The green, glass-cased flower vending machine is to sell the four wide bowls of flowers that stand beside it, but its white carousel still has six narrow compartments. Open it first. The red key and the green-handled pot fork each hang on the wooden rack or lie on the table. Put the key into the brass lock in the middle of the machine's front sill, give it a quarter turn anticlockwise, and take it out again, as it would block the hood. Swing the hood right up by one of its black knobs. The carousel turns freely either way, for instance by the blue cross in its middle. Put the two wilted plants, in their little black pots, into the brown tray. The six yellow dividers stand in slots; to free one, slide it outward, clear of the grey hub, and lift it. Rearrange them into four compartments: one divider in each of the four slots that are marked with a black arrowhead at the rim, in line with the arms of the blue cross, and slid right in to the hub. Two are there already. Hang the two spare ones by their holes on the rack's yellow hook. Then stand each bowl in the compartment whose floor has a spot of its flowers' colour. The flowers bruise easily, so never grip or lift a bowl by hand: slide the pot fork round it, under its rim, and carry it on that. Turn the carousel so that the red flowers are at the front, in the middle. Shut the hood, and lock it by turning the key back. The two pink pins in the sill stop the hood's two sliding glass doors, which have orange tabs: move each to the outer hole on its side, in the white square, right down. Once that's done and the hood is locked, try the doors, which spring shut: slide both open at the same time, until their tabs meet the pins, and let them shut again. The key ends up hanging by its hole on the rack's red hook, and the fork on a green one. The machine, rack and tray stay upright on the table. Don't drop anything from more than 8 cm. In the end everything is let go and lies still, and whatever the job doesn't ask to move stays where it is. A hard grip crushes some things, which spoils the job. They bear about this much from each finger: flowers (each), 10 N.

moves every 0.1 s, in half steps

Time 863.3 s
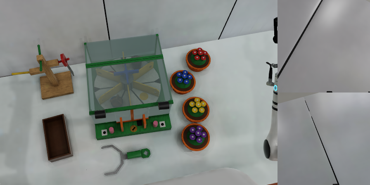C565 R581610353494437577591528530062e578618263 L414607324500439579594474480062e436618232

R497518495485502495500 L505506505490508488500
R492536490471502490500 L512512509483514476500
R488562479457506489500e507536311 L513526505477512473500
R499564475454510494500e520514324 L511528506476514470500
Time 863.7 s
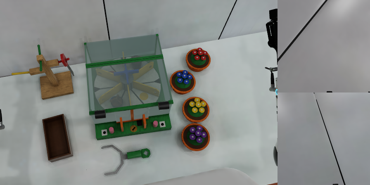C565 R577615353487450586594522527062e576622244 L416609326500448586586456473062e443622220

R503568474450508496495e515498350 L511522508478512471500
R513570476455508491495 L511522508478510471500
R512560480461506484493 L512522509478510471500e498498440
R497554483462502484495 L509520506478508471500e484494439
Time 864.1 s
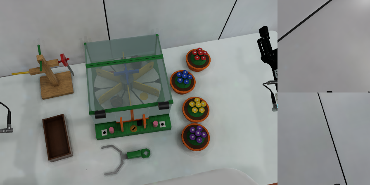C565 R576626349487479597596522517056e579621222 L420612329498463593571434475062e446623209

R504554482462502484493e541476443 L501520504478508469495
R499554484462500484495e553472454 L503520505478506469495
R504554482462498484493 L509518508478506469493
R502554482463498482495 L509518508478504469495
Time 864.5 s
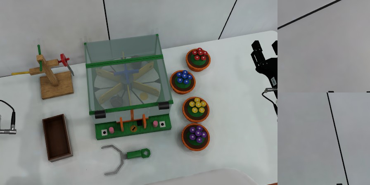C565 R575637346486507599598515513048e588616214 L422615331496478598550415483056e443621201

R499552484463498482495 L509520508478502469493
R497550483463496482500 L511518508480502469495e462484478
R497548485463494482500 L509518508480502469493e459484483
R495546487464494484500 L509518508478502467495
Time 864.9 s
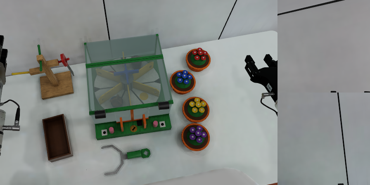C565 R574648343485535592599508513045e602610216 L425619333495494600527404496048e437619197

R495544487464492484500 L511516508478500469493
R493544486464492484500 L514514509480498467495
R494542489464490484500 L516514510480496467493
R490542488466490485500 L516516510480496467495
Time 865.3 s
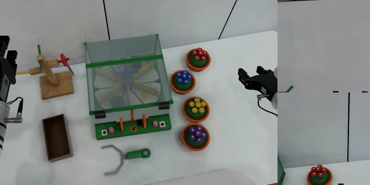C565 R572658339485560579599502517045e615604230 L427622334493511599503401511040e432618199

R495522495482494490500 L516514512480496467494
R496504501495496497500 L516514512480494467495
L518510512482492468493
L518512512482492468495
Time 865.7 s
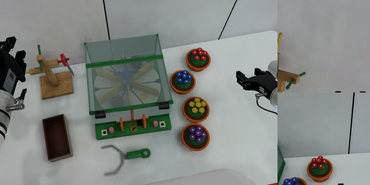C565 R572659339485564575598500519045e618601236 L430626336492526596478405524033e431618205

L520512512482490468494
L520512512482490468495
L524512511482488468493
L522510511482486470495
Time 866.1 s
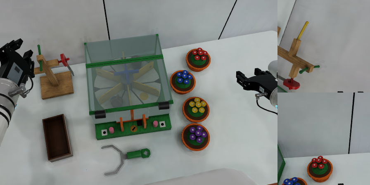C565 R572660339485564575598500519045e618601236 L432630338491542591454418533025e432620216

L526510514482486470494e492492568
L524510513482486470495e482484568
L516508512481486474495
L518510512481482474500
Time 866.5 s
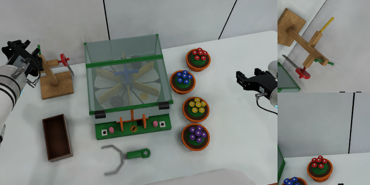C565 R572660339485564575598500519045e618601236 L435632340491556582433435536019e432617230

L524512513483482474500
L526510514483482472500e499474563
L522510511481480474500e493468564
L516508512482480478500
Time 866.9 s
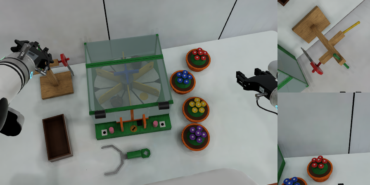C565 R572660339485564575598500519045e618601236 L439636342491568573416456531019e434613243

L518508512482478478500
L522510511482476478500
L524508513482476478500e509462555
L522510511482476478500e506458550
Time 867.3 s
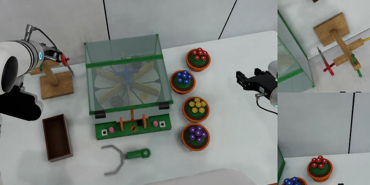C565 R572660339485565575598500519045e618601236 L442639344491579560405476518019e438606254

L514506511483476482500
L516508512483474482500
L520508512481472484500
L518508512481472484500
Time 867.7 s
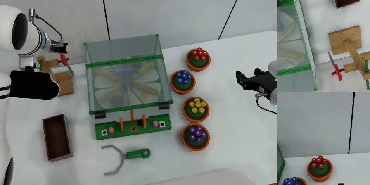C565 R572660339485565575598500519045e618601236 L445642345491588547400490500019e442598263

L518504512484476487500
L514504511488478491500
L512502511491482492500
L507498508495492495500e499476514
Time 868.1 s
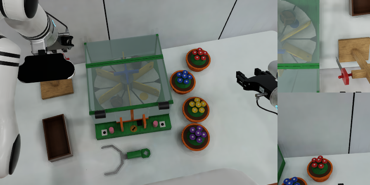C565 R572660339485565575598500519045e618601236 L448644347492592537401497486019e446590270

L505498505495490497500e499474514
L505502505493484494500
L511502508491484494500
L509500508493486494500
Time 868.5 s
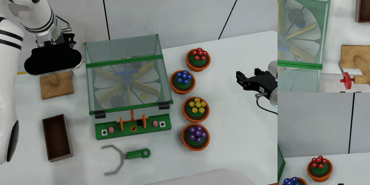C565 R572660339485565575598500519045e618601236 L449646347492595530403500475019e448585273

L507496508498494498500
L501496504
hold
hold
L493518505
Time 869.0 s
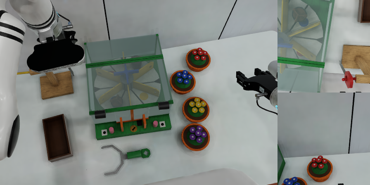C565 R572660339485565575598500519045e618601236 L449646348492595530404500473018e448583273

L484540507500502500500
L483550503
L487546501498502500500
L491538504
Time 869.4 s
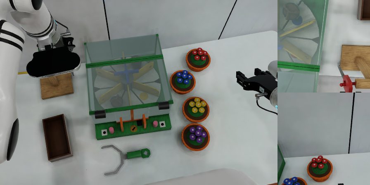C565 R572660339485565575598500519045e618601236 L446654349492595530403500474018e448584273

L496522501
L500516502
L501520504
L501520504
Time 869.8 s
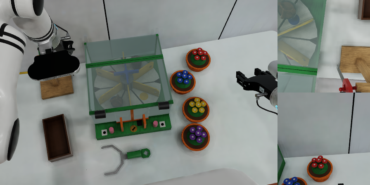C565 R572660339485565575598500519045e618601236 L445658350492595530403500474018e448584273

L503514505
L501512504
L501512504
L501512504
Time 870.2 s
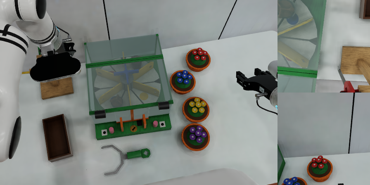C565 R572660339485565575598500519045e618601236 L445661351492595529403500475018e449583273

L501510504
L502506502500502500482
L500502502500502500482
L500500500500500500492
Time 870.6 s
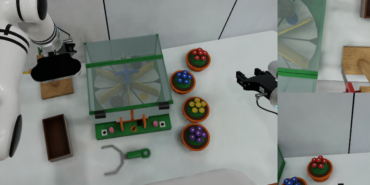C565 R572660339485565575598500519045e618601236 L445662351493595530403500475006e449583274

L500500500500500500495
L500500500500500500495
L500500500500500500495
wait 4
R480502479500492500500 L500496500
R457504460498484500500 L500492500
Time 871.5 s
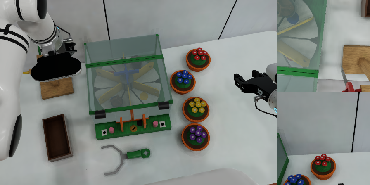C565 R568660336482565574597500523045e619601235 L445661351493595530403500476006e449583274

R449506451498480500500 L506494499
R453504451498480500500 L512496502
R455506452498480500500 L518496504
R455504454498480500500 L520498502
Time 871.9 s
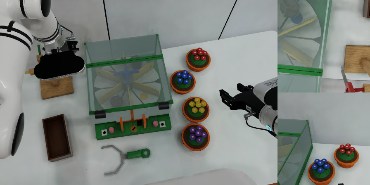C565 R558662326472566569593500538045e620599232 L447660352493595530403500475007e450582274

R453504453498480500500 L520500500
R452504455500480500500 L520500500
R453504453500480500500 L517494487
R451504451500480500500 L512488474
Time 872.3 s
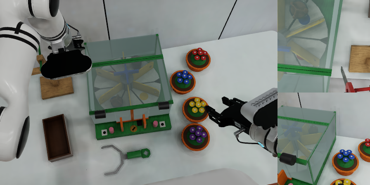C565 R547663316462567563586500552045e621598231 L451658351493595531403501475007e451583274

R452504455502482500500 L505494466
R454504456502482500500 L509480465491506502494
R450502455502480502500 L515458468485510505494
R470498475500488502500 L523438478485514505494
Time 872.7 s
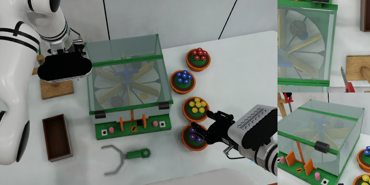C565 R538664307453567558578500563045e620598229 L453653344492597524402497481007e452583273

R493498494 L528432481485516503494
L529436479485516503494
L534438474485518503494
L539442469485518501494
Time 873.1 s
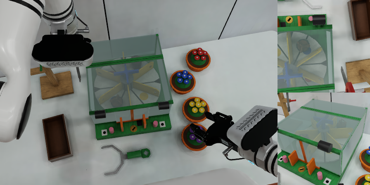C565 R538664306453567557577500563045e620598230 L460641338492599513400493494007e456571277

L541446468487518501494
L544458464487520501494
L550466457488520498494
L550470455490520498494
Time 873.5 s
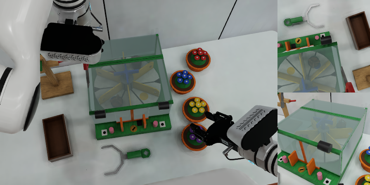C565 R538664306453567557577500563045e620598230 L469632330494600506401493508007e461566278

L553488454493522496494
L555502450495522495494
L552510446495520495494
L551524449499522494494
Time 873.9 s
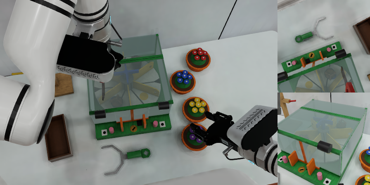C565 R538664306453567557577500563045e620598230 L480631321498600505403497524007e462574276

L548538455502522492494
L545546452502522492494
L539552459506520491494
L536562467508520491494e469570471
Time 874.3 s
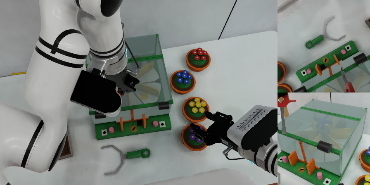C565 R538664306453567557577500563045e620598230 L489640314505599510408500539007e462588271

L531566470508518491494e461562469
L523566478510518490494
L516566483512516492494
L513558486510512492494
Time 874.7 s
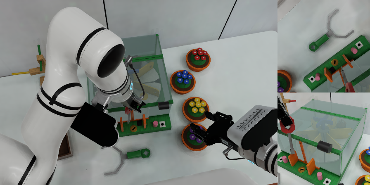C565 R538664306453567557577500563045e620598230 L493653311512598517414501551007e456600264

L510546490508508493494e463532472
L506538493507506495494e459518481
L498530500507506497494
L498524500505504497494
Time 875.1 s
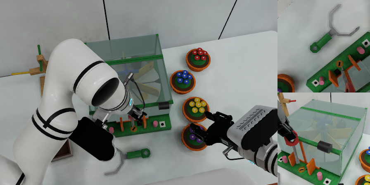C565 R538664306453567557577500563045e620598230 L495660310516596522417501556007e450605259

L500518500
L500516500502502498494e467494501
L502514498504502499494e462488504
L495512503504502499494
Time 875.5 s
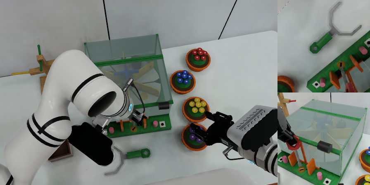C565 R538664306453567557577500563045e620598230 L495663309517596524418501557007e445605258

L498512502
L498514500502502498494
L498510500e476488505
L498504500e480484510
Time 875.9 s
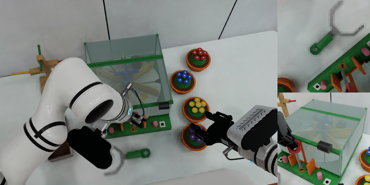C565 R538664306453567557577500563045e620598230 L495665309519595524419501558007e442605257

L497496504
hold
hold
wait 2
L498508498500500502494
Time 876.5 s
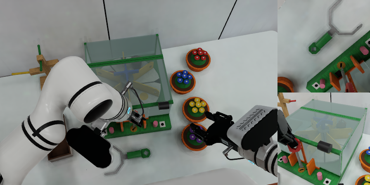C565 R538664306453567557577500563045e620598230 L495665309518595525419500558007e441604258

L497512495501500504494
L498510498
L502506498e487490505
L502506500e482486508
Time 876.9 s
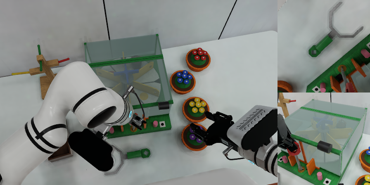C565 R538664306453567557577500563045e620598230 L495667309517595525419499558007e440604258

L497504505
L499502504
L502502502
L503502505
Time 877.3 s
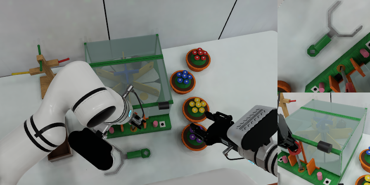C565 R538664306453567557577500563045e620598230 L495668309517595525419499558007e439603259

L502502502e490486508
L500502500e486486507
L498502502
L500504500
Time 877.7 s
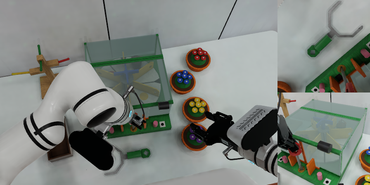C565 R538664306453567557577500563045e620598230 L495668309517595525419499558007e438601260

L500504500
hold
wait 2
L500506502
L500510502
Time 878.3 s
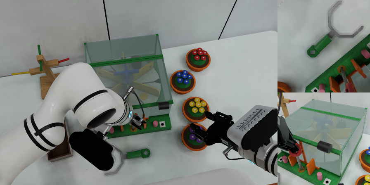C565 R538664306453567557577500563045e620598230 L495669309517595525419499558007e438601260

L500512500
L500512500
L500508502500484502494e507496506
L500502502500468502494e514496509
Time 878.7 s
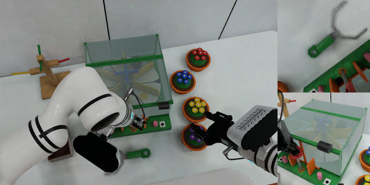C565 R538664306453567557577500563045e620598230 L495671309514595526413499550007e439602260

L500498502502466502494
L500498502502464500494
L500498502500464500494
L500498502500464502494
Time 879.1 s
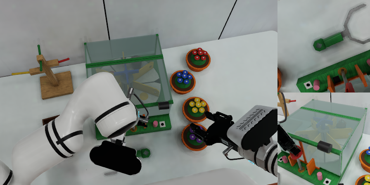C565 R538664306453567557577500563045e620598230 L495671309507595529403499524007e444603260

L500500500500464502495e523490515
L500500500502464502494e521486517
L500498502502466502495
L500498500500464500495
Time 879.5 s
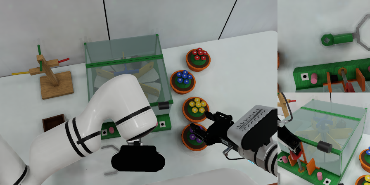C565 R538664306453567557577500563045e620598230 L495671309498595530400499496007e450601263

L500498500500464500495
L500498500500464502495e527482518
L500500500500464502495e526474522
L500498502500466502495
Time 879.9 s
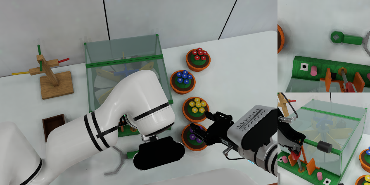C565 R538664306453567557577500563045e620598230 L494671309490596528405499468007e456599265

L500498500500464502495
L500498498500464502494
L500498498502464500495e528476514
L500498498502464500495e525470517
